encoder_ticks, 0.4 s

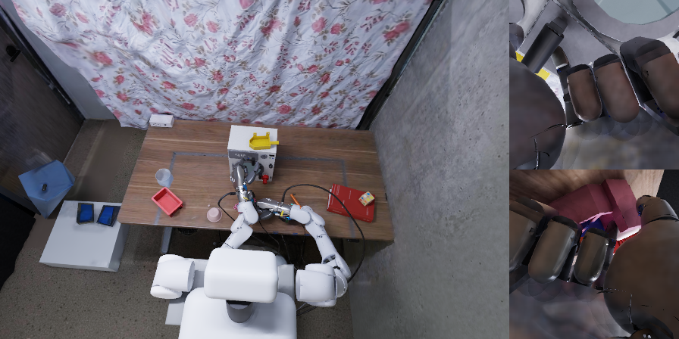R joints -47 -31 -28 -72 -18 49 32, 390 7 40, -38 59 -71, -84 -54 0, 28, tips -62 -142 232, -62 -181 230, -25 -141 141, -5 -144 132, 11 -151 128. L joints 61 -4 31 -101 37 17 47, 594 8 265, 81 -56 -18, 57 82 0, 30, tips -70 144 216, -71 186 220, -35 149 125, -21 153 116, -2 162 108. Camera -126 -21 1383, 52 2 -86, 7 -100 2
1512,1693,1728,1225,1848,2608,2415,28,-62,-142,232,-62,-181,230,-25,-141,141,-5,-144,132,11,-151,128,2748,1999,2403,896,2470,2245,2582,30,-70,144,216,-71,186,220,-35,149,125,-21,153,116,-2,162,108

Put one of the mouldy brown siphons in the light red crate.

1512,1693,1728,1225,1848,2609,2415,32,-62,-143,232,-62,-180,230,-25,-141,141,-5,-144,132,11,-151,128,2851,2047,2403,753,2488,2262,2556,34,-70,144,216,-71,186,220,-35,149,125,-21,153,116,-2,162,108
